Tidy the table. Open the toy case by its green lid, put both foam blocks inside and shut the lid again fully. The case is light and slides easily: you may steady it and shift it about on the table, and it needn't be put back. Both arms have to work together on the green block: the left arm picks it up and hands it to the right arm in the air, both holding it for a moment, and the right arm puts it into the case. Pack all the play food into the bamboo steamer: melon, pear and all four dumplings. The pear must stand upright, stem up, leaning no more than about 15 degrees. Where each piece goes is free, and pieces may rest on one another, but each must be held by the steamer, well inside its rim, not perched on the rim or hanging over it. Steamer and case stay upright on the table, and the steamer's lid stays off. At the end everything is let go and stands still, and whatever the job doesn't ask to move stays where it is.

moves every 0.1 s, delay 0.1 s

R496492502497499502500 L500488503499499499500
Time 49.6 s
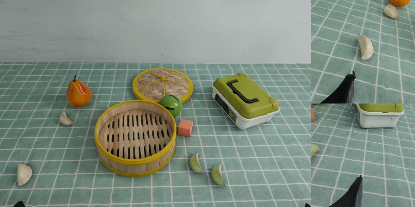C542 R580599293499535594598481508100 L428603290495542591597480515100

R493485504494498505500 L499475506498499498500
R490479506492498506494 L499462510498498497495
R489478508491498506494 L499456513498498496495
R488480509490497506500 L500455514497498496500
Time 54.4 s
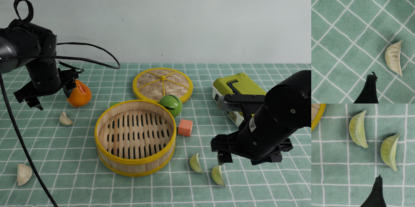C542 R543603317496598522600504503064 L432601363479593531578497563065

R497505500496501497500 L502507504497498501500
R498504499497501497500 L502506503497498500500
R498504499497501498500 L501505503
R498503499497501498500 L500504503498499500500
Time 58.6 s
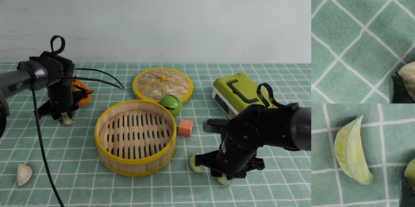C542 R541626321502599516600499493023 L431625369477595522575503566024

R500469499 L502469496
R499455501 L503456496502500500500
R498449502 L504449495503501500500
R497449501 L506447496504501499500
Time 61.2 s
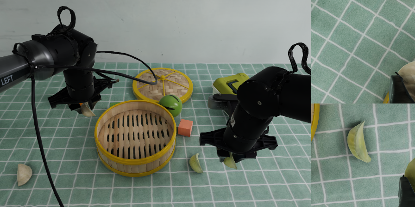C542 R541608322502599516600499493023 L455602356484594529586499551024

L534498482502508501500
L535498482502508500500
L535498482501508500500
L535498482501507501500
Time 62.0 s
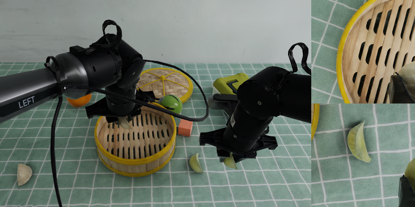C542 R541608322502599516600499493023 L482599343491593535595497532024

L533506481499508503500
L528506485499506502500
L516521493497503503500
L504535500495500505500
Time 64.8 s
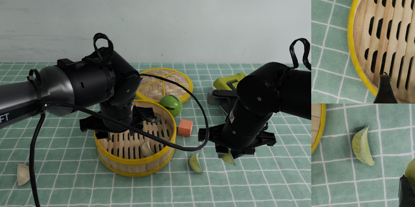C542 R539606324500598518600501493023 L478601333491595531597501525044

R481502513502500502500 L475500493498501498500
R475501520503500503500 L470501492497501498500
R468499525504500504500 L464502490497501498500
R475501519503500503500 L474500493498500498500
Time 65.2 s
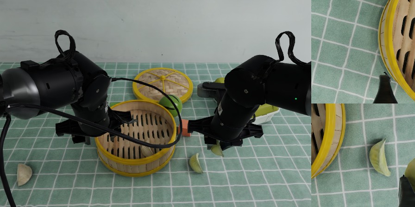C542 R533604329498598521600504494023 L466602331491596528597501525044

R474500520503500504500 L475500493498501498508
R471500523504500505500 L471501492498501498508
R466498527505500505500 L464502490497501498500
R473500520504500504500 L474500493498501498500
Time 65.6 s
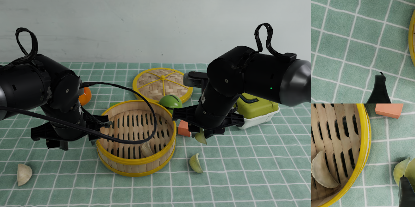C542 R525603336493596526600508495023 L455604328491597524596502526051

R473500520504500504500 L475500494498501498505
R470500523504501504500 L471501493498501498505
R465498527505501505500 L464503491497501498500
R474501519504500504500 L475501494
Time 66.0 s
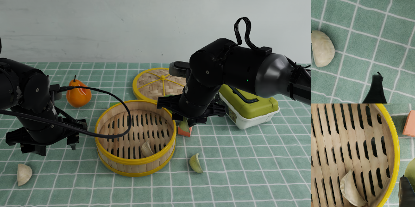C542 R515601344489594531599513495023 L444605326492598520596502527056

R475501519504500503500 L475501494499501498500
R472500523504500504500 L471501494499501498500
R466498528505500505500 L464502492498501498500
R476501519503500503500 L476500494
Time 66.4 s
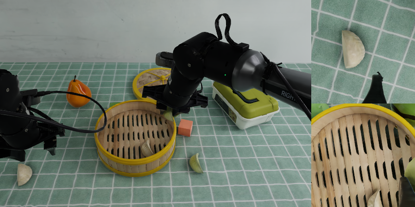C542 R506599352484592536598519496023 L432607323492598516596503528056

R475504518503500502500 L481500495499501498507
R472507521503500503500 L481500496499501498507
R469507524503500503500 L478500495
R478522517 L487500496
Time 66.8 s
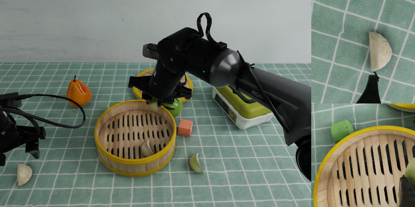C542 R497598359480589541597523498023 L424608322493599514596503528062

R487537510498500499500 L496500498
R493533504498500498500 L502498500
R495534503 L504497501
R496534503 L504498501
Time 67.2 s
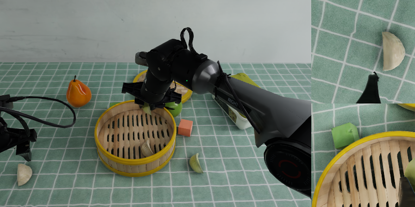C542 R494607362480590539597522498023 L420608321493599513596503528062

R497536502 L504498501
R498537501 L503498501
R498528501500500499514 L502498501
R498517501500500499514 L501498501
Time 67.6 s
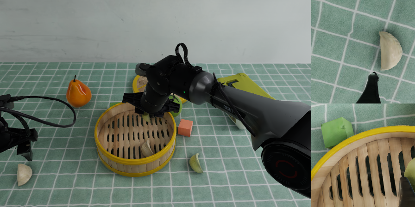C542 R493614363480589540597523498023 L421608321495599513596502527062

R499511500500500500508
R499508500
R499508500
R499507500
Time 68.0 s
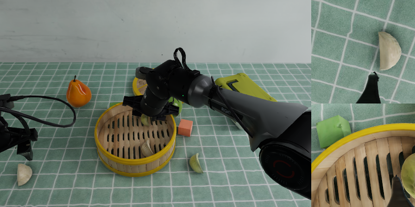C542 R493617363480589540597523497036 L421608321495599514596501527062

R499507500
R500506499
R500495499
R500483499
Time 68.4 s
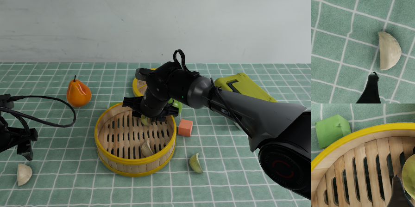C542 R493618363480589540597523497036 L421608321495599514596501527062

R500467499
R500456499
R500461498
R509463501501502503512
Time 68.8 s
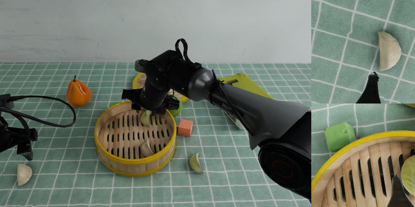C542 R493610363481590540597522496036 L421608321495599514596501527062

R517463504500504506512
R515469504500504505506
R524481511498506506521
R531492516497508506521
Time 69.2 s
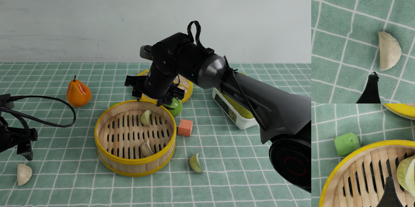C542 R496602364479589541596526493053 L421608321495599514596501527062

R528495515497507506510
R528495515497507506521
R524494513498506506520
R520493512498505505509
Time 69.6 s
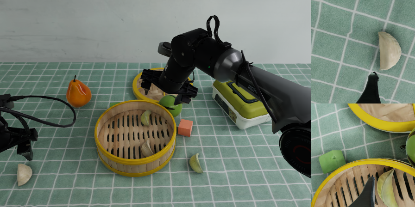C542 R505603369478589539594530483083 L421608321495599514596501527062

R518493511499505505500
R513492508500503504500
R510493507500503503512
R509493506500502503512
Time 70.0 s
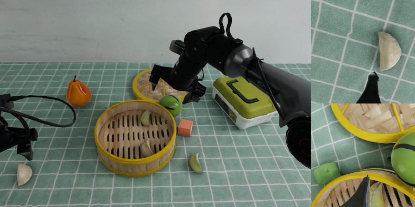C542 R510604372477589538592533478088 L421608321495599514596501527062

R509494505499502503506
R510494506499502503500
R510494506499502503500
R509495506499502503500
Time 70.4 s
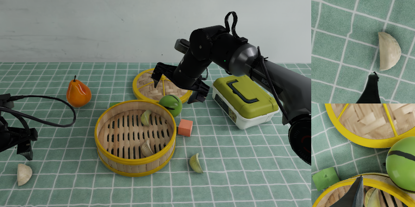C542 R513603374476589538590535475099 L421608321495599514596501527062

R507495504
R505496502
R503496501
R502496501
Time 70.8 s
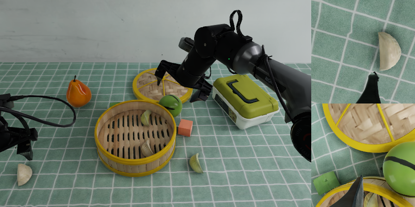C542 R515603375475589538589536473099 L421608321495599514596501527062

R502497501
R502497501
R502497501
R501498500
hold
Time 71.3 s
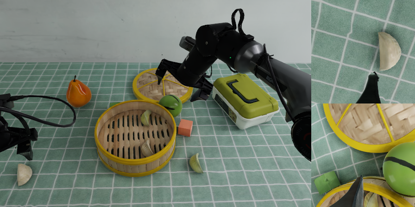C542 R515602375474589538589537473099 L421608321495599514596501527062

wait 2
R498510501499500499500 L497504503499497500500
R496520502497500498500 L494509506499494500500
R495530503496500498500 L493517508499493500500
R494535503496500498500 L492525508499493500500
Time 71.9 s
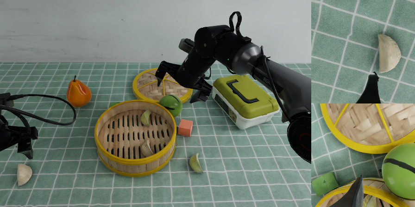C542 R515604376475589537589536473099 L421608322495599514596501528062

R494535504497500498500 L493530507499494501500
R493531506 L494533504499496501500
R493526507 L495533500498497501500
R493521507501500500500 L496532499
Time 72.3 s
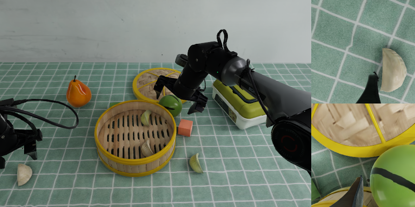C542 R514618376477592531590532471099 L420616325494599515594500534062

R494513505 L496529498
R495507502 L497526497
R495501502501500500495 L497519496498499500495
R495498502502500501495 L497513495498499500495
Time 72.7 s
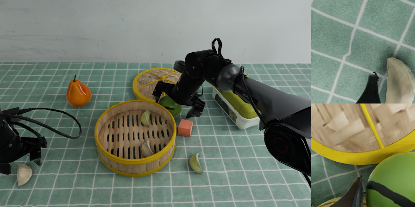C542 R514623377478593531590531470099 L419623326494599514594501535062

R496498501502500501490 L497509495498500500490
R496499500501500500490 L498508495498500500490
R497500499500499500490 L499508494498500500490
R498499499500500500490 L499508494498500500490
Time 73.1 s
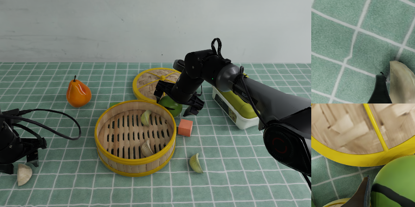C542 R513622378477592532590532471085 L419624326494599515593500535048

R499500499500500500490 L499506495498500500490
R500499500500500500490 L499504497499500501490
R500500500500500500490 L499502499499500501490
R501500500500500500490 L500501500500500500490
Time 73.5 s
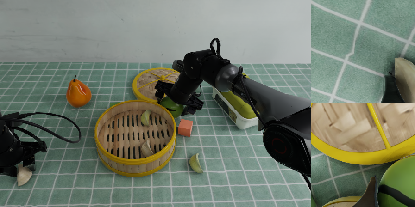C542 R513622378477592532590533471074 L419626325494599513593501536033

R501500500500500500490 L500500500500500500490
R500500500500500500495 L500499500500500500490
R500500500500500500495 L500499500500500500490
R500500500500500500495 L500499500500500500490
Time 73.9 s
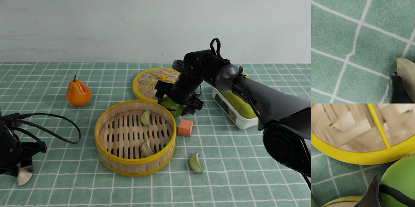C542 R513622378477592532590533471072 L419626325494599513593501535025

R500500500500500500505 L500499500500500500495
L500499500500500500495
R502490501501500500500 L500491500500500500495
R504481502503500501500 L500483500500500500505
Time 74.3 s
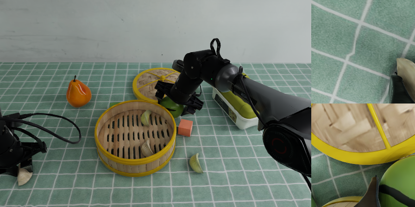C542 R513622378477592532590533471072 L419626325494599513593501535024

R507465504505500502500 L500469500
R510450506506500503500 L500457502
R512445507507500503500 L500452502
R513444508507500503500 L500452502
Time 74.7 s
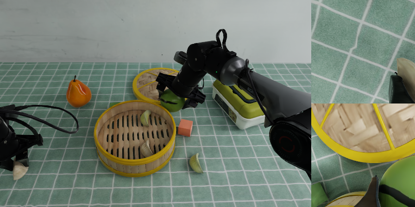C542 R513615378476591535590535472072 L419619325494599512593502536024

R510461506505500502500 L500467500
R506478503 L500482500
R503490500 L500491500
R503495500 L500494502
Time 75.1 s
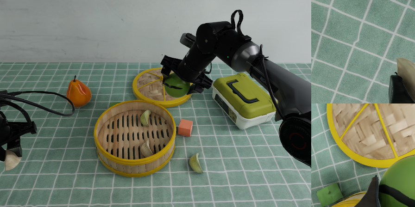C542 R516603381474588540589538474072 L418609325493599512593502536024

R502494501 L500494502
R502494501 L500493502
R502495501 L500494502
R502497501 L500496501
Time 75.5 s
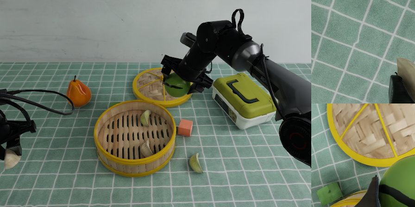C542 R516602381474588540589538475072 L418608325493599513593502536024

R501497500
R501498500
hold
hold
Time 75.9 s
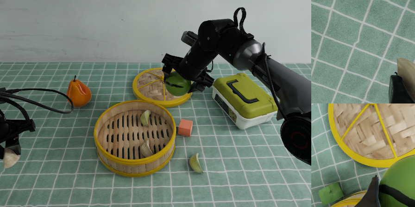C542 R516601381474587541589539475072 L418607325493599513593502536024

hold
hold
R495501497502497497500
R490500494504495494500
R482497491507492490500
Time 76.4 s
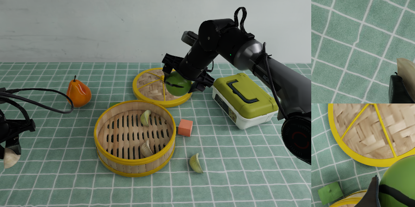C542 R516601381474588541589538475072 L418607325493599513593502536024

R474495488510488486500
R470494486512486484500
R469494485513486483500
R471494486513486482500
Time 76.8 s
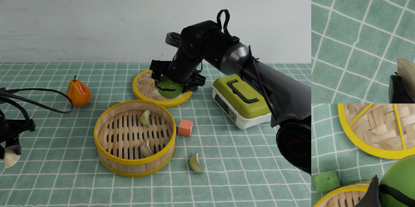C542 R510600377480587545595528488072 L418607325493599513593502536024

R471494486513486482500
R472494486513486482500
R472494486513486482500
R471494486513486483500
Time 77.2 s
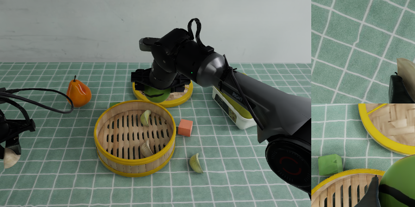C542 R500598371490583555599507508072 L418607325493599513593502536024

R471493486513486483500
R471495486512486482500
R470497486512486482500
R471501487511486481500
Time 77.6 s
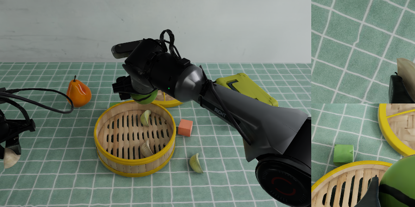C542 R491595367494576564596487524072 L418607325493599513593502536024

R471504487511487481500
R480520494507490484500
R487534499502494487500
R494530502500497492500
